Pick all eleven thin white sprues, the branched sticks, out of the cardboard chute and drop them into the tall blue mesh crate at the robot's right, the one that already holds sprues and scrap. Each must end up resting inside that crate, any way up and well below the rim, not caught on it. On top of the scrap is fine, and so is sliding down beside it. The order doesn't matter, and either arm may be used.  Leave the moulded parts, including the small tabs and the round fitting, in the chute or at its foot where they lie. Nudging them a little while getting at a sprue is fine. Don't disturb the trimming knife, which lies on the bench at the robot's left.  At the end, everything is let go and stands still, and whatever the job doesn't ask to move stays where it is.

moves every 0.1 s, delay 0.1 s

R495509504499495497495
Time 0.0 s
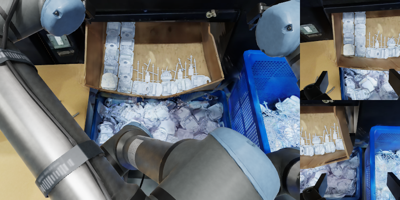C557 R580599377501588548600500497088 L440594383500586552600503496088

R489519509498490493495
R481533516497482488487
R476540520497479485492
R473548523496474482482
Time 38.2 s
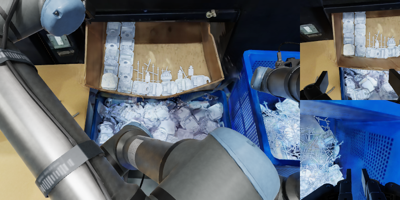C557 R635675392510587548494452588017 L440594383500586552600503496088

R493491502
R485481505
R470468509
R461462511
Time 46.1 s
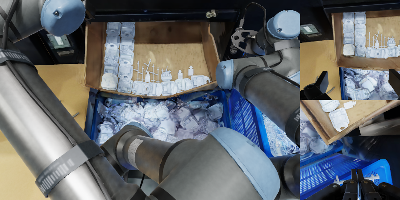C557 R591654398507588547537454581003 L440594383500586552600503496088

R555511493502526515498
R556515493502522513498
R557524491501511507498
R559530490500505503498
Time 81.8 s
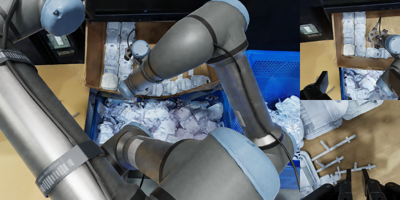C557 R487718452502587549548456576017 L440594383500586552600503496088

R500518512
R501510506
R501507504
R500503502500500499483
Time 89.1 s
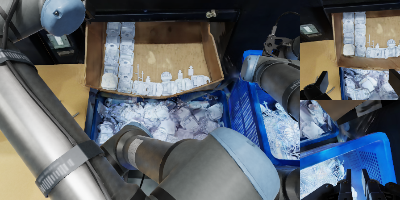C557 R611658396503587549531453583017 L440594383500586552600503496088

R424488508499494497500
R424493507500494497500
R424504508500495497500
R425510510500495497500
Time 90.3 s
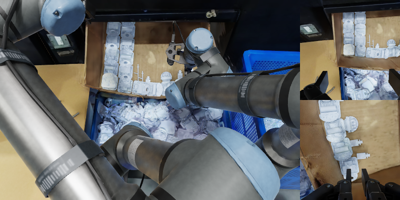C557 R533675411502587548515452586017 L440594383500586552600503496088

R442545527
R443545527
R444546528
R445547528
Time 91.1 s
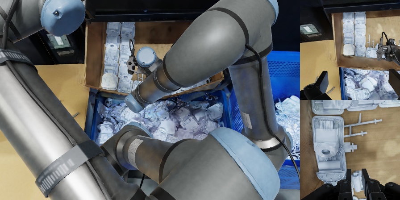C557 R491709430502587548515452586017 L440594383500586552600503496088

R471527516
R477522513
R487513508
R492509505
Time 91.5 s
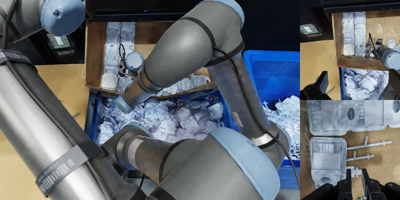C557 R480719436502587548515452586017 L440594383500586552600503496088

R497503502
R498501501
hold
hold
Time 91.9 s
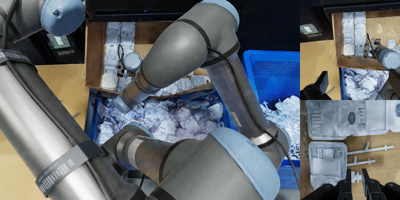C557 R479720437502587548515452586017 L440594383500586552600503496088

hold
R498506505
R496512509
R496521515
R497526518500501500500
R498524516
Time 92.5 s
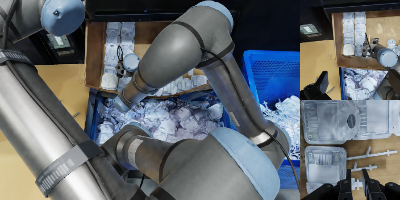C557 R478725440502587549515452586017 L440594383500586552600503496088

R499518511
R501510506
R501506504
R501502502500500501483
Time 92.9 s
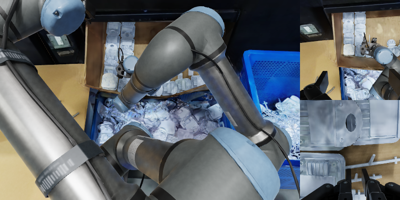C557 R477731444503587548515452586017 L440594383500586552600503496088

R501501501500500501483
R501501501500500500485
hold
hold
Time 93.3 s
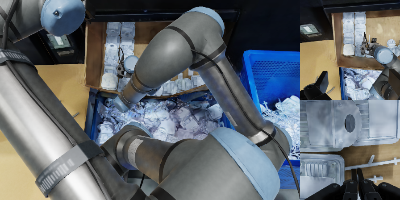C557 R477732444502587549516452586003 L440594383500586552600503496088

hold
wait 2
R501498504
R501496508
R502493512
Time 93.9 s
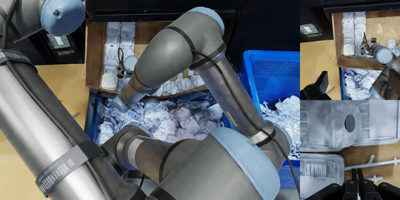C557 R477731445503587548515452586003 L440594383500586552600503496088

R502492514
R501491514
R501491514
R500488508
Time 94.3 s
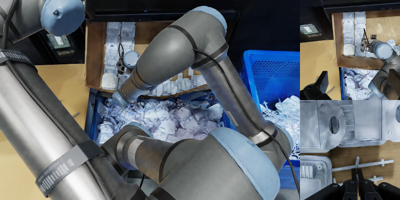C557 R477729449503588548515452586003 L440594383500586552600503496088

R500484505
R499477497
R499473492
R499471488
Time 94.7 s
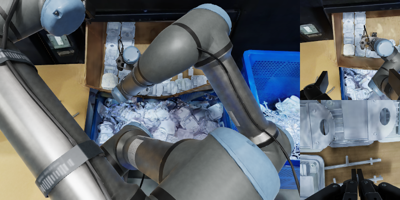C557 R477723450503588548515452586003 L440594383500586552600503496088

R498471487
R499481492
R499491496
hold
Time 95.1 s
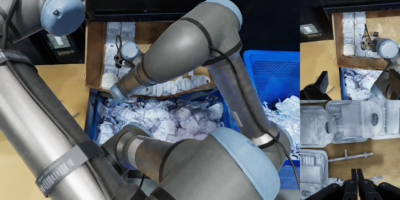C557 R477715446503587548515452586003 L440594383500586552600503496088

hold
R508492494
R517485489
R530473480
R537467476
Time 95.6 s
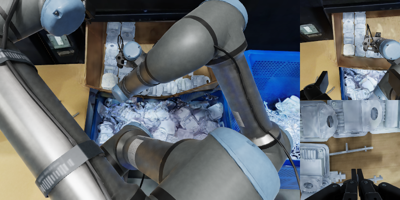C557 R481712444503588548515452586003 L440594383500586552600503496088

R544460471
R547458470
R550457468
R551458468
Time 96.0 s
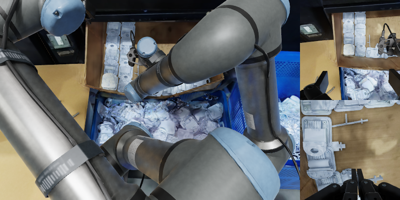C557 R497698434503587548515452586003 L440594383500586552600503496088

R552459468
R553460469
R553461469
R554461469
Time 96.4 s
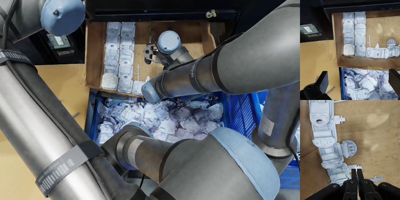C557 R516683422503587548515452586003 L440594383500586552600503496088

R555462470
R556463471
R558466472
R559467472
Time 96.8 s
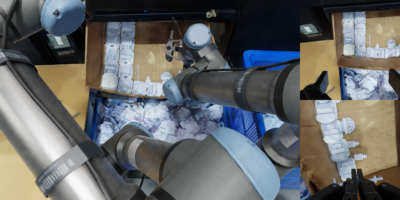C557 R537670412503587548515452586003 L440594383500586552600503496088

R561469474
R562470475
R564475478
R567478480
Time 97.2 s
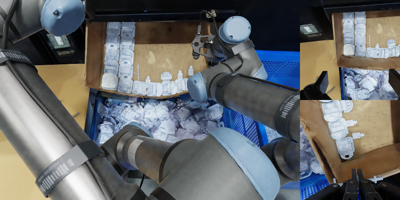C557 R560659403503587548515452586003 L440594383500586552600503496088

R570486485
R571490489
R571498492
R572502493
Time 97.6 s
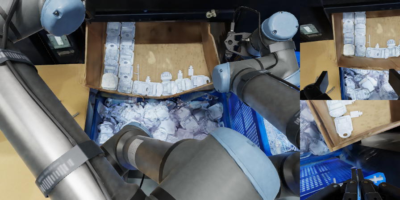C557 R585654398503588548515452586003 L440594383500586552600503496088

R571511493
R570516492
R566525490
R564531489
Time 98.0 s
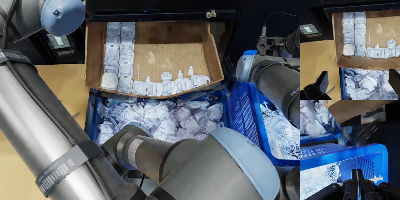C557 R611658396503588548515452586003 L440594383500586552600503496088

R553534489
R544534490
R529528492
R521523494
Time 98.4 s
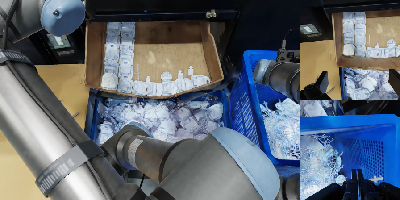C557 R630670393503587548515452586003 L440594383500586552600503496088

R511513496500500500515
R506508498500500500515
R502502499500500500514
hold
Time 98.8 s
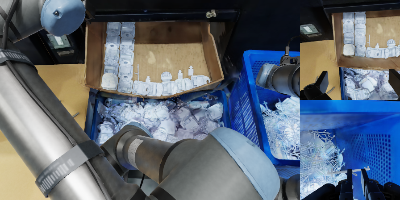C557 R634675392503587548515452586016 L440594383500586552600503496088

hold
hold
hold
R492490502
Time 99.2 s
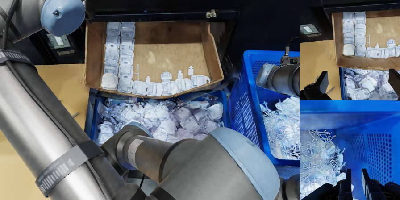C557 R634675392503588548515452586017 L440594383500586552600503496088

R484481505
R469468509
R461464511
R448462512
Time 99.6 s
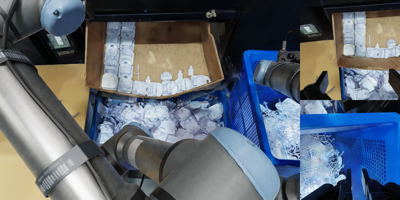C557 R627668393503588548515452586017 L440594383500586552600503496088

R441465512
R433472511
R430479509
R428488507
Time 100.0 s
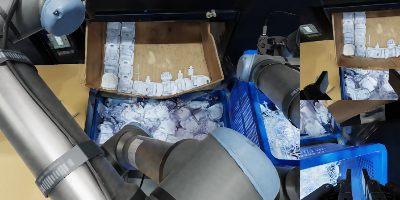C557 R605656397503588548515452586017 L440594383500586552600503496088

R427493507
R428501508
R427506509
R430515512
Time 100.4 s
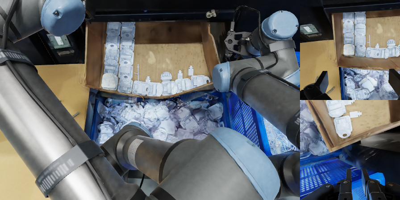C557 R579654399503587548515452586017 L440594383500586552600503496088

R431520516
R434526520
R435528521
R437531524
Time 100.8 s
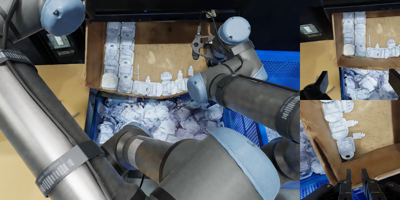C557 R553661404503588548515452586017 L440594383500586552600503496088

R438533525
R440535526
R441536527
R442538527
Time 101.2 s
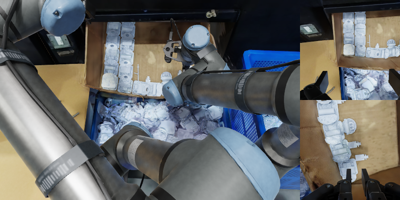C557 R531674413503588548515452586017 L440594383500586552600503496088

R443538528
R444539528
R445540529
R445541529
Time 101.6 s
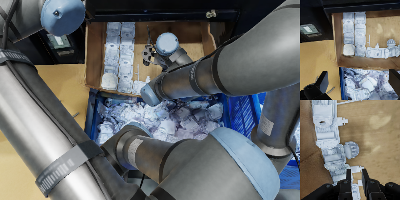C557 R510687423503588548515452586017 L440594383500586552600503496088

R445542529
R446542530
R448543530
R454538527
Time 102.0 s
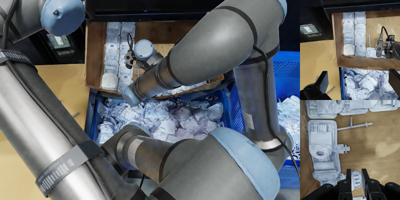C557 R490703433503588548515452586017 L440594383500586552600503496088

R460534523
R470526517
R476521513
R485513507
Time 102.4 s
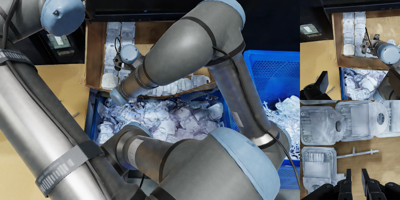C557 R476714441503588548515452586017 L440594383500586552600503496088

R490508505
R496504502
R498502501
hold
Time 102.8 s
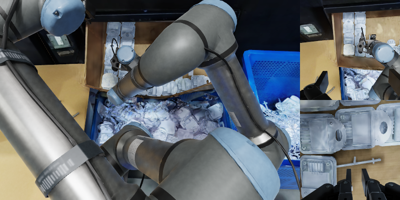C557 R473717443503588548515452586017 L440594383500586552600503496088

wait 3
R498506504
R496512508
R495521514
R497526516
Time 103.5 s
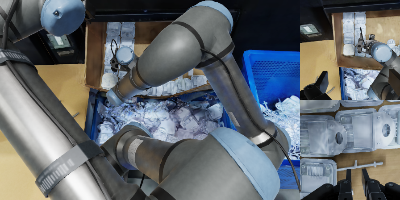C557 R471720445503587548515452586017 L440594383500586552600503496088

R498524515
R500518511
R501510506
R501506504
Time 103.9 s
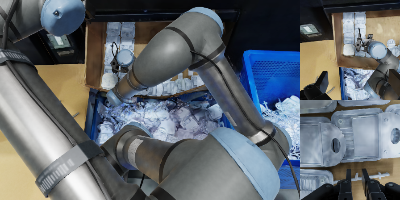C557 R470728449503587548515452586017 L440594383500586552600503496088

R501503502500500501483
R501501502500500501483
R501501500500500500485
hold
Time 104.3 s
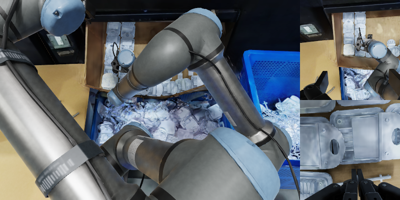C557 R470729450502587548516452586003 L440594383500586552600503496088

hold
hold
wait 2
R501498503
R501496506
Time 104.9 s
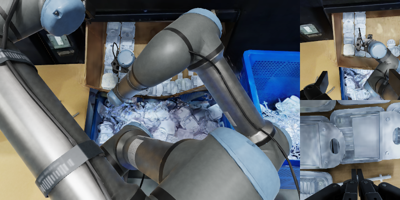C557 R470729450502587548515452586003 L440594383500586552600503496088

R501494510
R501493511
R500493511
R500494510
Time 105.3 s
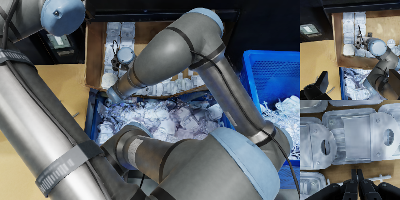C557 R471727453503588548515452586003 L440594383500586552600503496088

R500490507
R501486504
R500478497
R499473493
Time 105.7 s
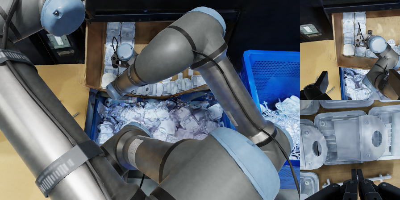C557 R471723455503588548515452586003 L440594383500586552600503496088

R498470488
R498470487
R499480491
R500490497
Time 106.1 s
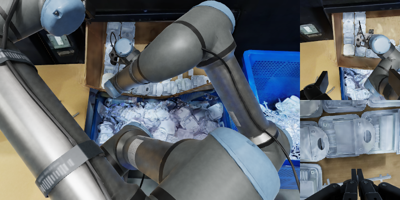C557 R470714451503588548515452586003 L440594383500586552600503496088

hold
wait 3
R508492494
R517486488
R531476479
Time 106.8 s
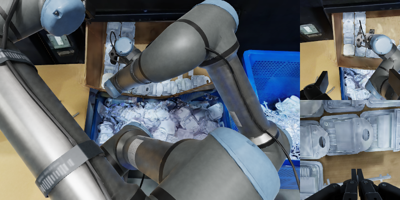C557 R472712449503588548515452586003 L440594383500586552600503496088

R538471475
R547464469
R550462467
R553460465
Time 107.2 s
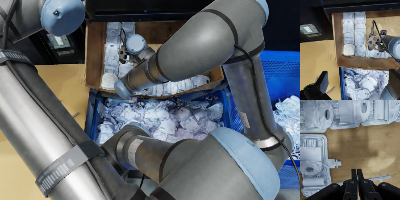C557 R487701440503588548515452586003 L440594383500586552600503496088

R553461466
R555461466
R556462466
R556463466
